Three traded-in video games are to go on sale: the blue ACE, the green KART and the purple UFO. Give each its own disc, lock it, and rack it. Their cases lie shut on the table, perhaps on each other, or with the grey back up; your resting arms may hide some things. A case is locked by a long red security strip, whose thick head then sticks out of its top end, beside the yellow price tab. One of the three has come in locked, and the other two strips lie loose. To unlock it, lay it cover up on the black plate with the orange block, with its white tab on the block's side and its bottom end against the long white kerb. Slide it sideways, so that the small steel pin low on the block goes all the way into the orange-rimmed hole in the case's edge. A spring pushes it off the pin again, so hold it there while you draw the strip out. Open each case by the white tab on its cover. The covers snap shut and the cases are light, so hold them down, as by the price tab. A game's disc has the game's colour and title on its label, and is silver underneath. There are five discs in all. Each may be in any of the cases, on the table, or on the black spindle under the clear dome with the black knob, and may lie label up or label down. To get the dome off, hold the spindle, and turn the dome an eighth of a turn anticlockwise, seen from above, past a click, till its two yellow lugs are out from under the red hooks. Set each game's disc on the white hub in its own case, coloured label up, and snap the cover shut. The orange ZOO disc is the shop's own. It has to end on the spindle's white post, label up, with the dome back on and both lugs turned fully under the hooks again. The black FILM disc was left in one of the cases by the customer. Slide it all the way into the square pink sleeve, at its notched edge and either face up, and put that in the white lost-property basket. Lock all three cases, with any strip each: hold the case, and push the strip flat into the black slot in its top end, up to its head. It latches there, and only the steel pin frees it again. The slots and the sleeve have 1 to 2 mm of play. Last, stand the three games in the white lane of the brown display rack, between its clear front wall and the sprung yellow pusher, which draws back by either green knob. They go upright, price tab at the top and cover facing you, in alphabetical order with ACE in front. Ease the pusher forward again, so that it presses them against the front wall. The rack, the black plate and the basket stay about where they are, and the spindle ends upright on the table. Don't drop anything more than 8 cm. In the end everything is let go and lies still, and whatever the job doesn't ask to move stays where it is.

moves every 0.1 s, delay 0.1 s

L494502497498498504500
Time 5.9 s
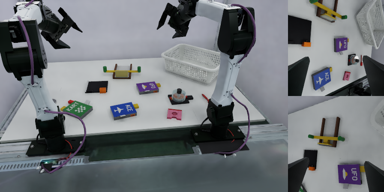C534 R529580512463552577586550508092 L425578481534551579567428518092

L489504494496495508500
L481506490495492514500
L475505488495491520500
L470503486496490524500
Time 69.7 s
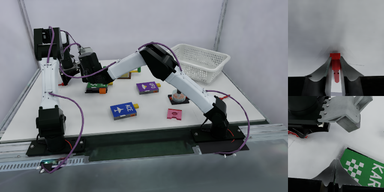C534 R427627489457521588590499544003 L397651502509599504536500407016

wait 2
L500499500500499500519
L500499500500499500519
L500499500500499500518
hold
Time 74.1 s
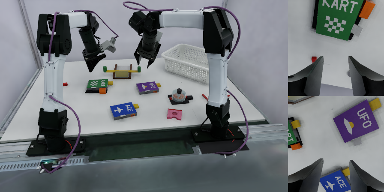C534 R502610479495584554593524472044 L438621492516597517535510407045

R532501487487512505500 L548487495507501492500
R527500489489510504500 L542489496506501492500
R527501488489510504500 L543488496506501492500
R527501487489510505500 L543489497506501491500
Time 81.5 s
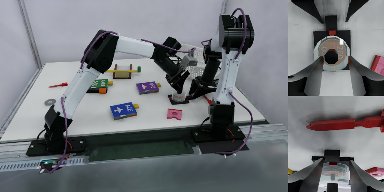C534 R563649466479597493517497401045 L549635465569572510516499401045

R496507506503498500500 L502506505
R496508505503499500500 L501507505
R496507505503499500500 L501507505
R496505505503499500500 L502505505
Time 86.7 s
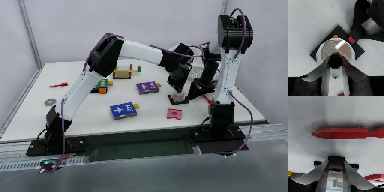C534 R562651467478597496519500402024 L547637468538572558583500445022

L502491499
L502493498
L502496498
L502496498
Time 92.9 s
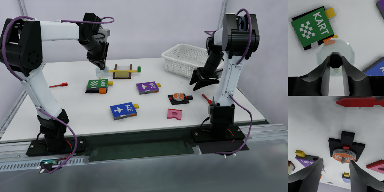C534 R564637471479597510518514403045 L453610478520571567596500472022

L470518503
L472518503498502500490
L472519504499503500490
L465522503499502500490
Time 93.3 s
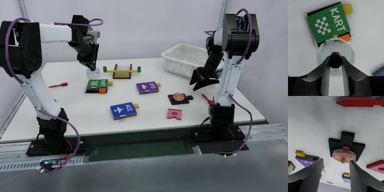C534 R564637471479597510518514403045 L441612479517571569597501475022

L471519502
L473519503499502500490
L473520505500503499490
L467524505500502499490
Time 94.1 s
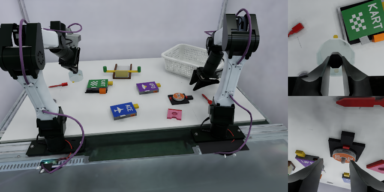C534 R564637471479597510518514403045 L419617482511567573598503482022

L470544503497500499490
L479544502497501498490
L487540502497502498490
L493533503497502498490
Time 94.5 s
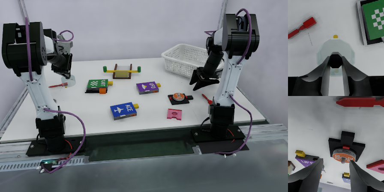C534 R564637471479597510518514403045 L408625482507568573599504487022

L498531501496503497490
L500530499496502497490
L502532496495503497490
L502532495494502497490
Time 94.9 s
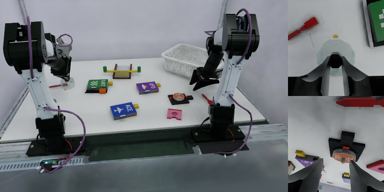C534 R564637471479597510518514403045 L406629483506567574599504487022

L502529495494502497490
L502528496495502497490
L503529495495502497490
L503530494494502496490
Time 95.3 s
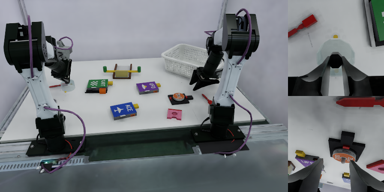C534 R564637471479597510518514403045 L406632483506567574599504487022

L503529494494502496490
L503525495494503497490
L504523495495503497490
L504522495495503497490
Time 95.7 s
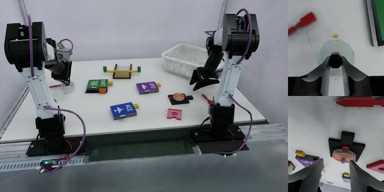C534 R564637471479597510518514403045 L406634482506568573599504488022

L504522495495503496490
L505522495494503496490
L505522495494503496490
L504519494495502497490
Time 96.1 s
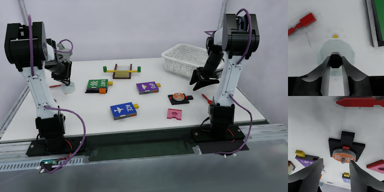C534 R564637471479597510518514403045 L406635482508568573599503487022

L503511495497501498490
L501503498
hold
hold
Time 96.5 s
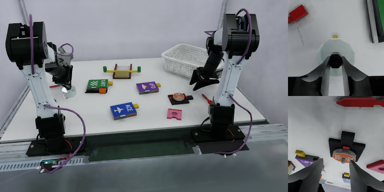C534 R564637471479597510518514403045 L407639481510571570599500485022

hold
hold
L500499501500500500527
L500500501500500500527
L500499501500500500525
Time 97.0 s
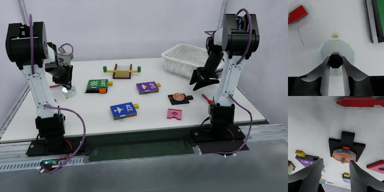C534 R564637471479597510518514403045 L407639481510571570599500485034

L500500500
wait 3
L500488500
L500475499
L500476499
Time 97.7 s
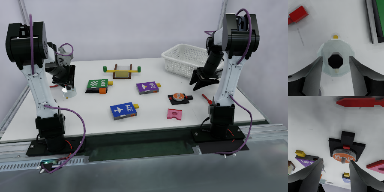C534 R564637471479597510518514403045 L407639481510571570599500485047

L500479499
L501488496
L501494495
L501494496
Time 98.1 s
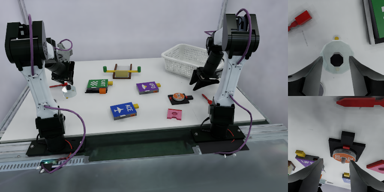C534 R564637471479597510518514403045 L407635482510571570599500485047

L501493497
L500493499
L500493501
L500495501
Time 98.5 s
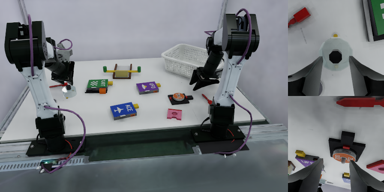C534 R564637471479597510518514403045 L407634481510571569599500485047

hold
hold
hold
hold
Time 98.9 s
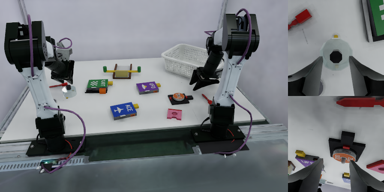C534 R564637471479597510518514403045 L407633481510571570599500485047

L508498494496502500500
L515496487492504500500
L527490483489508501500
L537487481487512502500
L533491482488510503500
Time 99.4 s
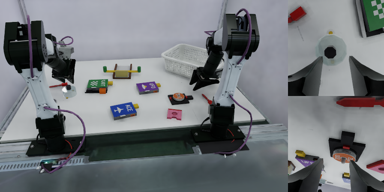C534 R564637471479597510518514403045 L411630479514574566598499481047

L533496480487510504500
L534500478487510505500
L533500481488510505500
L536498482488512506500
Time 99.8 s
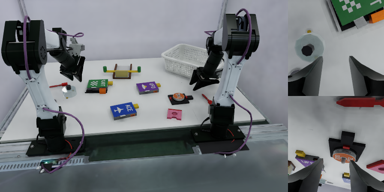C534 R564637471479597510518514403045 L423626475521580557595498468047

L535498481488512507500
L532500483489511507500
L534506481488512508500
L533510480487512509500
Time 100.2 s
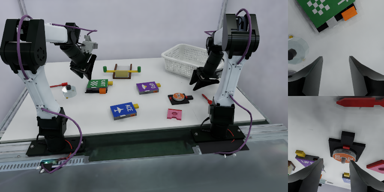C534 R564637471479597510518514403045 L436622472526584548589499454047

L530512482487511509500
L532512482487511510500
L532512482488512510500
L529512484489510510500
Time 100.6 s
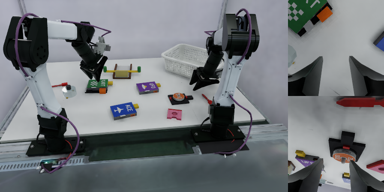C534 R564637471479597510518514403045 L448622467528589537581499442047

L530513483489511511500
L531513482489511512500
L528513484490510511500
L530515483490511512500
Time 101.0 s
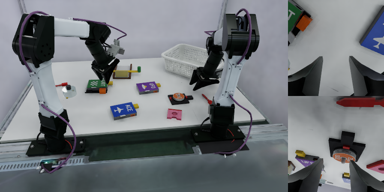C534 R564637471479597510518514403045 L460623464527593527571500430047

L529516482490511513500
L526515484491510513500
L528518482492511513500
L528519482492512514500
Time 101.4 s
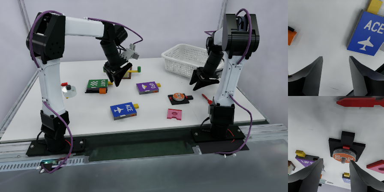C534 R564637471479597510518514403045 L472625460523596518560500420047

L525519484493511513500
L527523485493512514500
L525526484494512514500
L526527486495512514500
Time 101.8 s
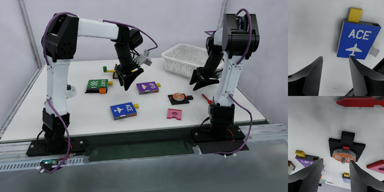C534 R564637471479597510518514403045 L483628456518598510549500413047

L523530486496511513500
L516529489497509512500
L510527491498507510500
L506524493498506509500
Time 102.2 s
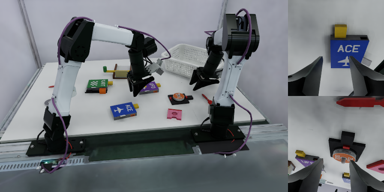C534 R564637471479597510518514403045 L493635453513599505539499408047

L505521495499505508500
L503520496499504507500
L501519496499503507500
L499519496500502507500
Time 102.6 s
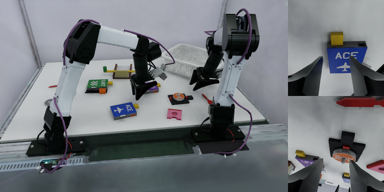C534 R564637471479597510518514403045 L495638452510599503535499406047

L500519497500502506500
L500520497500502506500
L500521497500502506500
L499520497500502506500
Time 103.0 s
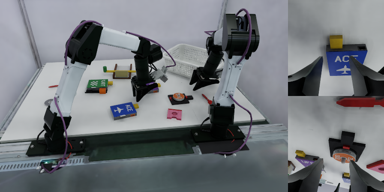C534 R564637471479597510518514403045 L496640452509600503534500406047

L498517497500502506500
L497514496500502505500
L496513496500501505500
L496513496500501506500
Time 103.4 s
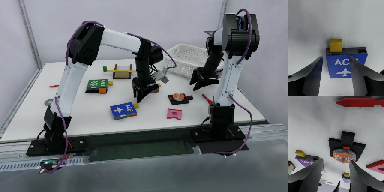C534 R564637471479597510518514403045 L497642452509600503534500406047

L495513496500501506500
L495513495499501506500
L495510496499501504500
L495506498
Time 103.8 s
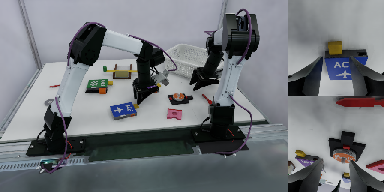C534 R564637471479597510518514403045 L497644451506600503533501405047

L496502499
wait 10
L500503502
L501507503
L501510503501499499500
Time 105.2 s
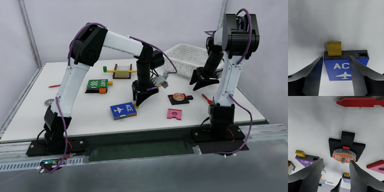C534 R564637471479597510518514403045 L495646451504600502532501405047

L501511503
L500512502
L500511503
L500512502500499501500
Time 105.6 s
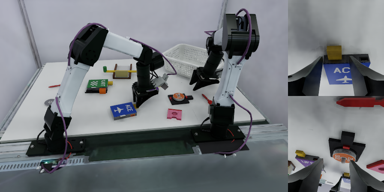C534 R564637471479597510518514403045 L496648451505600503532501405047

L499512501
L499511501
L498510501
L499508501
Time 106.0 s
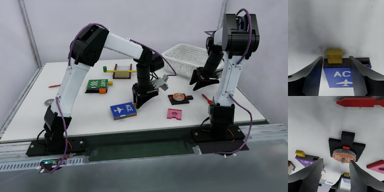C534 R564637471479597510518514403045 L496649451506600503532501405047

L499506501
L498506500
L498506501
L499505500
L499504500
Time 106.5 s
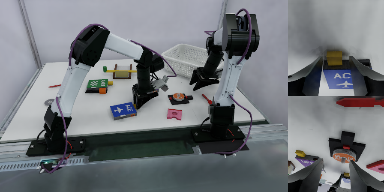C534 R564637471479597510518514403045 L496651451505600503532501405047

hold
hold
hold
L501499500500500500460
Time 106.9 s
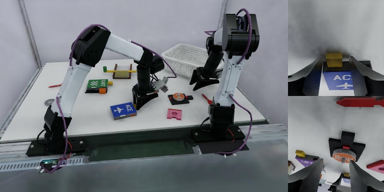C534 R564637471479597510518514403045 L495651451504600503532501405047

L501499501500500500460
L500499501500500500465
L501499501500499499477
L501499500500500499477
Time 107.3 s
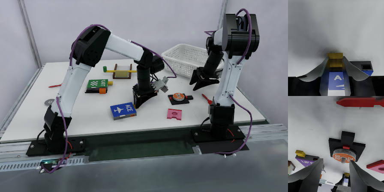C534 R564637471479597510518514403045 L495651451504600503532501405023

L501499500500500499477
L498493498499500501490
L496486496498500502490
L498483498499495501490
L500480499500490500490
L499484498499482500490
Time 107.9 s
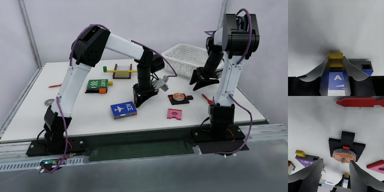C534 R564637471479597510518514403045 L496650451504600503534501406023

L498486497499477500490
L498488497499474500490
L498490496499472500490
L499490496499471500490
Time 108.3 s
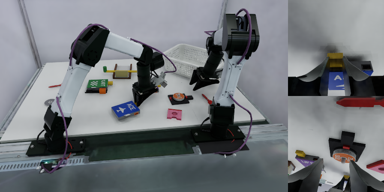C534 R564637471479597510518514403045 L496648451504600503551501414023

L499490496499471500490
L499490496500471500490
L500490496500471500490
L500490496500470500490
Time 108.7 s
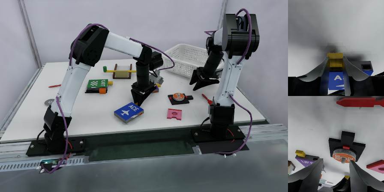C534 R564637471479597510518514403045 L496648450503600504572500431023

L499490496500470500490
L499490496500470500490
L498491496500470500490
L497491495500472500490
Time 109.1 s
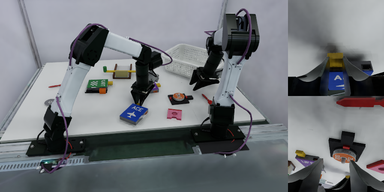C534 R564637471479597510518514403045 L497648450502600504588500453023

L496491494500473500490
L495491494500477500490
L496490495501480499490
L497491497501486499490
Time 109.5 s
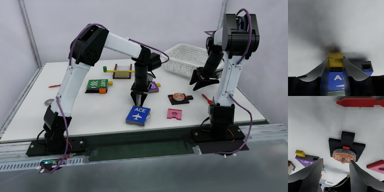C534 R564637471479597510518514403045 L496650449500600503597501475023

L497492498502491498490
L499492500503495498490
L499494500503497498490
L500494501503498498490
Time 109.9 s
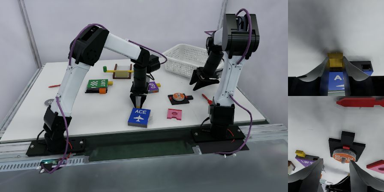C534 R564637471479597510518514403045 L496651448498600503599502483023

L499497501502499498490
L499498501
L500497501
L499497500
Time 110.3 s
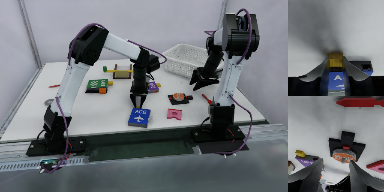C534 R564637471479597510518514403045 L495651448499600503599502484023

L500497500
L500497501
L499497500
L500497500
L500498500
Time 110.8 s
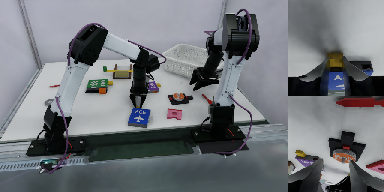C534 R564637471479597510518514403045 L495651448500600504599501484023

L500497500
L500498500
L500498500
L500498501
L500498501
L500498501
L500498500501500500523
L500498500501500500523
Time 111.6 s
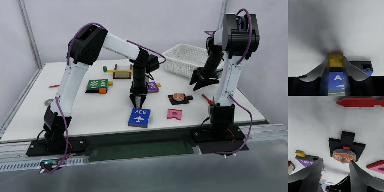C534 R564637471479597510518514403045 L495651448500600504599501485024

L500498500501500500522
hold
hold
hold
